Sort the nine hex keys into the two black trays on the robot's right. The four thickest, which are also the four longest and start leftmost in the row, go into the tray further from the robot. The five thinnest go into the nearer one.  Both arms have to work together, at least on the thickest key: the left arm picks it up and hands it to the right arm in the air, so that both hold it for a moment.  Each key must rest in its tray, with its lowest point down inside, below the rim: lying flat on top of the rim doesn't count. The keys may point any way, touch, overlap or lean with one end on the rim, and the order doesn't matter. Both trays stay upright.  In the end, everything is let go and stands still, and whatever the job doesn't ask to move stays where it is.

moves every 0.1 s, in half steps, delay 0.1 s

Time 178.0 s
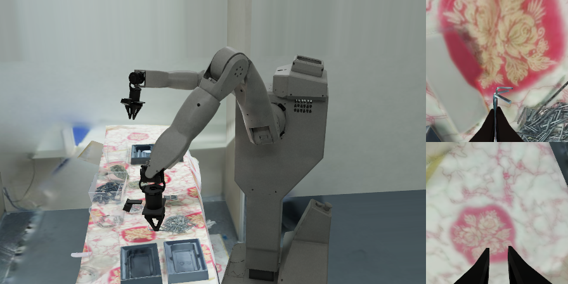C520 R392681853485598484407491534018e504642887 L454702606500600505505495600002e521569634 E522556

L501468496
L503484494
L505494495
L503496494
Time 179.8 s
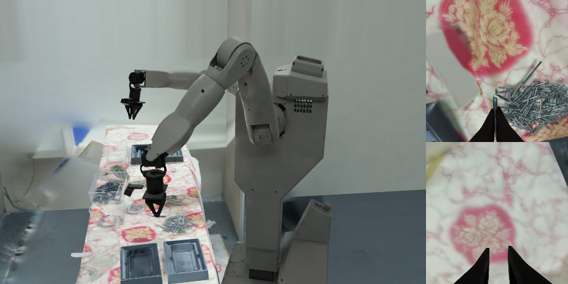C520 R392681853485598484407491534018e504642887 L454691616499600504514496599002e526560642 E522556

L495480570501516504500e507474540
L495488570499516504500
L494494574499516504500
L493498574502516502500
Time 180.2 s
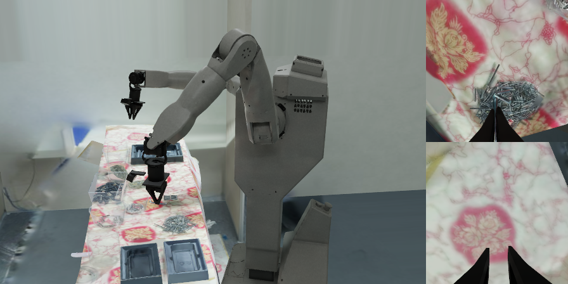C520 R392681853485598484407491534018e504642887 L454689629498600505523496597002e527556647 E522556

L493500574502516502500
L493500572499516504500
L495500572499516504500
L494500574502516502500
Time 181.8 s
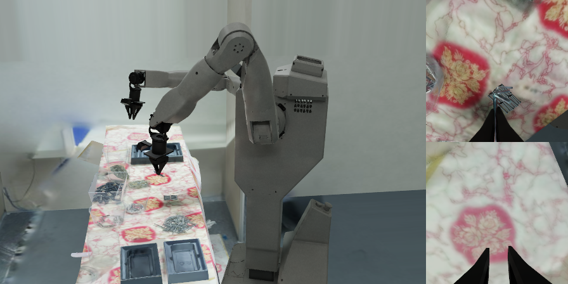C520 R392681853485598484407491534018e504642887 L448686689492599509563498578002e522553655 E522556

L497506571500516502500e473510503
L497506571500514502500e474514499
L501508571502514500500
L501510569502514500500
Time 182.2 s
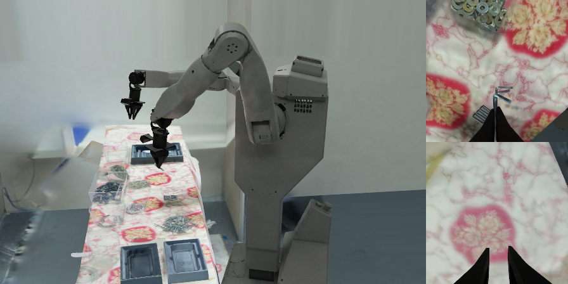C520 R392681853485598484407491534018e504642887 L446685701491599510570499571002e518554658 E522556

L499510571502514500500
L499508571500516502500
L499508571498516502500e461512521
L499508571498516500500e460514521
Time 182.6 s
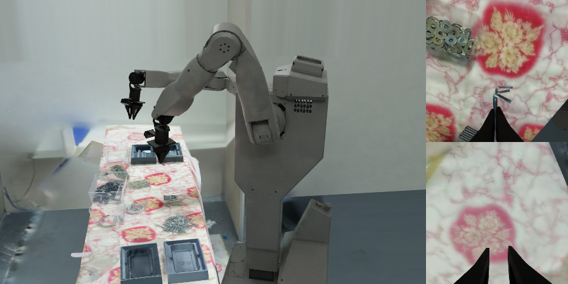C520 R392681853485598484407491534018e504642887 L447686718491599511579500562002e511554663 E522556

L501510571500516498500
L498510569498516498500
L499510569498518498500
L500508575498518500500
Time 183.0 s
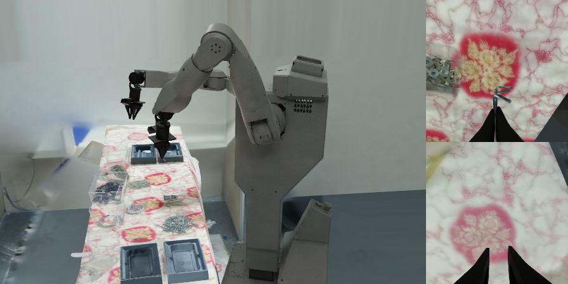C520 R392681853485598484407491534018e504642887 L447686732493599512585500552002e504555670 E522556

L501508571498518500500
L501510571498518500500e463514538
L501510571498518498500e463516538
L501510571498516498500
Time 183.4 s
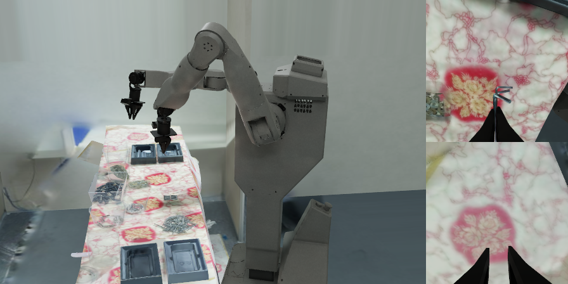C520 R392681853485598484407491534018e504642887 L447686745494599512591500542002e499556678 E522556

L499510569498516500500
L501510571498518500500
L505510574498518498500
L503510572498516500500
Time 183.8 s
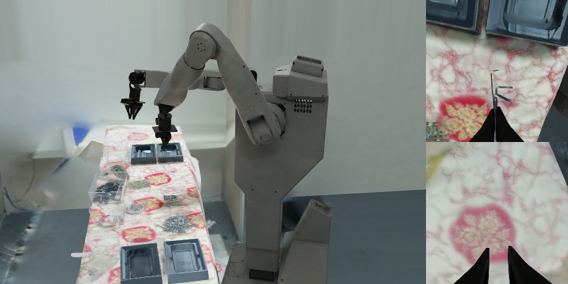C520 R392681853485598484407491534018e504642887 L447686759496599512595500531002e494557687 E522556

L503510572498516500500
L503510574498518500500
L501510573498518500500
L503510574498518500500
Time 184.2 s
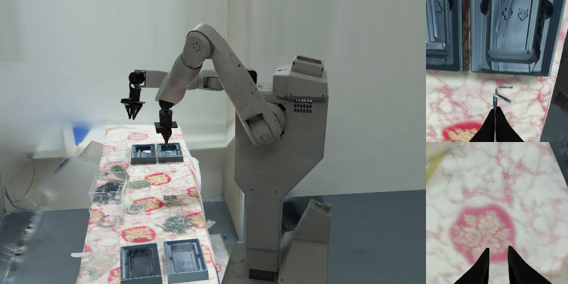C520 R392681853485598484407491534018e504642887 L447686775497599512598501518002e489559698 E522556

L505510574498518498500
L503514574498518500500
L503518574498518500500
L505536564498516498500
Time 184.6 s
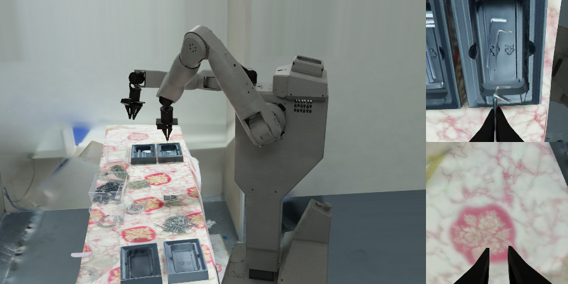C520 R392681853485598484407491534018e504642887 L447687789499599511600501506002e485563709 E522556

L504550558500514498500
L504568535500508498500
L505570517
L502556509
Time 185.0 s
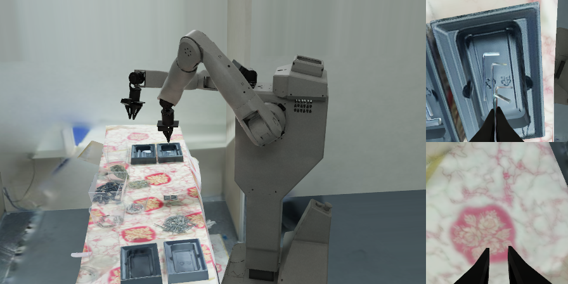C520 R392681853485598484407491534018e504642887 L447697796500599511600500500002e480568716 E522556

L503546505
L504540503
L502536500
L502530500
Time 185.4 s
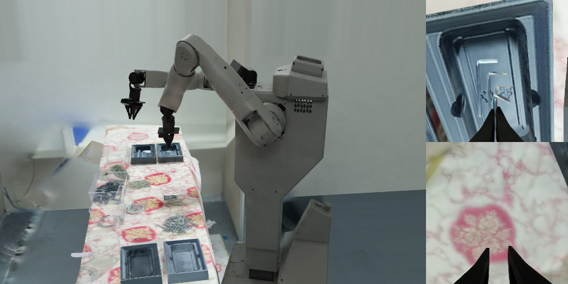C520 R392681853485598484407491534018e504642887 L448703796500599511600500500002e477572719 E522556

L502522502
L502518502
L502518502
L500522502
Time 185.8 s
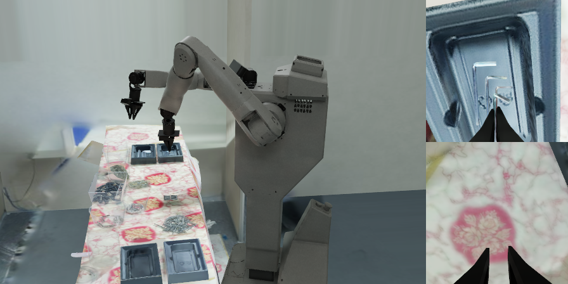C520 R392681853485598484407491534018e504642887 L448706796500599511600500500002e476574720 E522556

L502522502
L502522502
L502516502500500500508
L500510502500498500508
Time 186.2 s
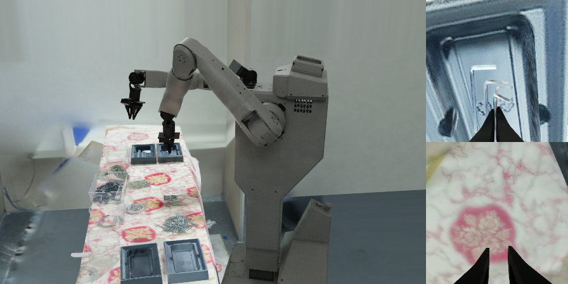C520 R392681853485598484407491534018e504642887 L448708796500599511600500500005e475575720 E522556

L500506502500498500506e493510495
L500506502e493510495
L500508500
L500506502
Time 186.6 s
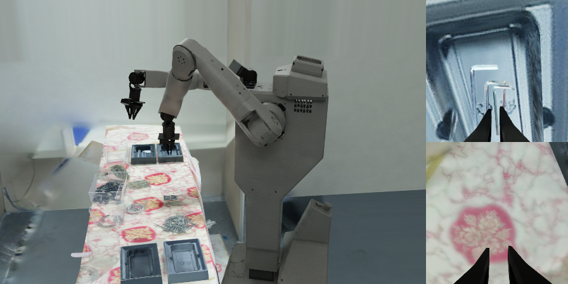C520 R392681853485598484407491534018e504642887 L448709795500600510600500501008e474575720 E522556

hold
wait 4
L501478496
L501456494
L501438486
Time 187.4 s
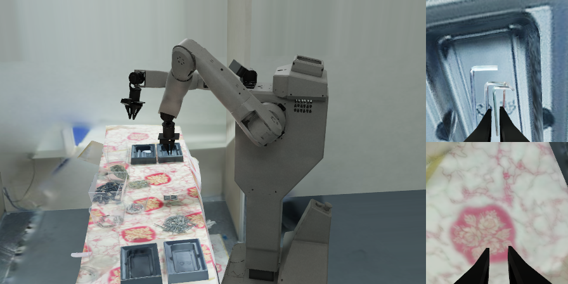C520 R392681853485598484407491534018e504642887 L448705795501599510600499501008e476573718 E522556

L497428483
L498436467500498502512
L498446455498494502512
L499464441496490499507
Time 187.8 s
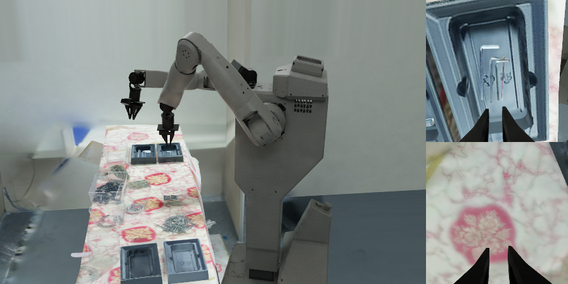C520 R392681853485598484407491534018e504642887 L448693789499599510600500503019e481566711 E522556

L498480433496486499500
L497494426494484499500
L499500429494486499500e529478477
L499502431496488499500e530478481
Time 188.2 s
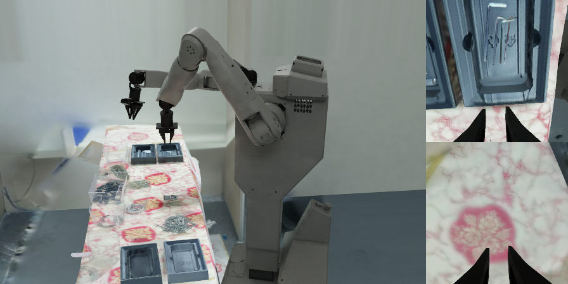C520 R392681853485598484407491534018e504642887 L447692775500600506599499514019e486562703 E522556

L499502431496488499500
L500500433496488499500
L500502433496486499500
L497506428494484499500
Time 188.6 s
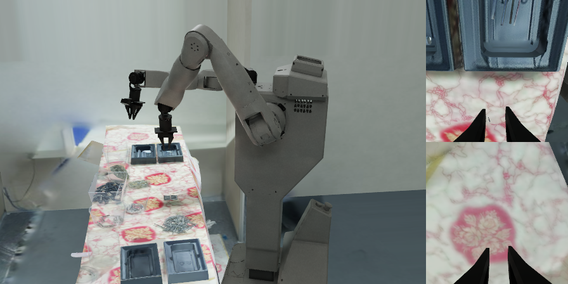C520 R392681853485598484407491534018e504642887 L447692762500600503598499522019e489559699 E522556

L500510433494486499500
L501508460498492500500e516492499
L503514470498496500500e511496504
L501518472498498500500
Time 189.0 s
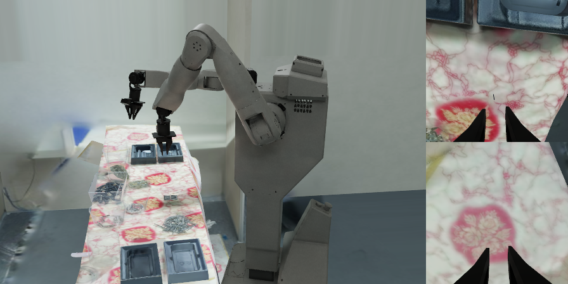C520 R392681853485598484407491534018e504642887 L446694753500600501596500528019e490558695 E522556

L503522472
L504520476500498500500
L502520478
L505520487
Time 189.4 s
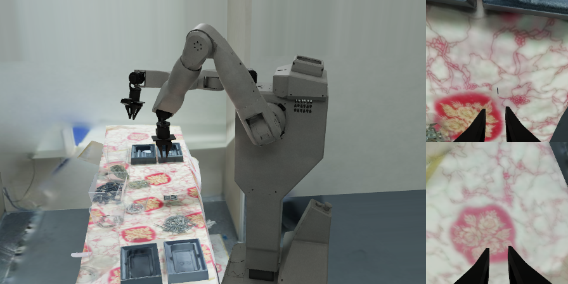C520 R392681853485598484407491534018e504642887 L446696749499600501596500529019e490558695 E522556

L504518491
L504518489
L502518488
L502518488
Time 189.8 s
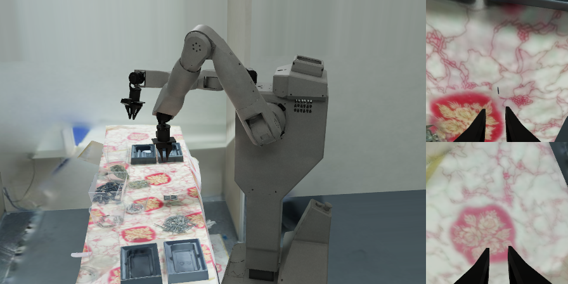C520 R392681853485598484407491534018e504642887 L447699747499600501596500529019e489559694 E522556

L503514492
L503508494
L501506496
L500504498
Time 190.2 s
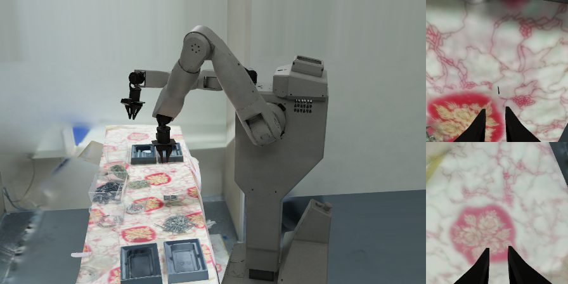C520 R392681853485598484407491534018e504642887 L447700746500600501596500529019e488560694 E522556

L500504498
L500504498
L500504498
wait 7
L502520502500494498500
L503534505501488496500
L506532503501490496500
L506530501500492498500
L504526503500492498500
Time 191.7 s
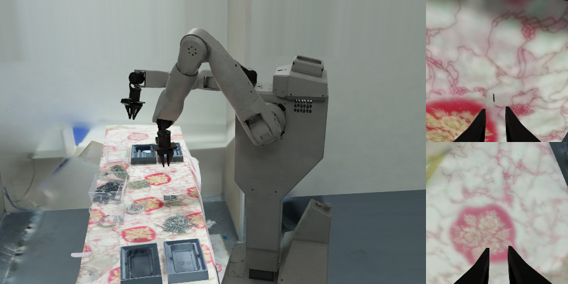C520 R392681853485598484407491534018e504642887 L448706747502600502593497536019e484563694 E522556

L504522503500492498500e479522490
L502520502e478524486
L502522500
L502516502
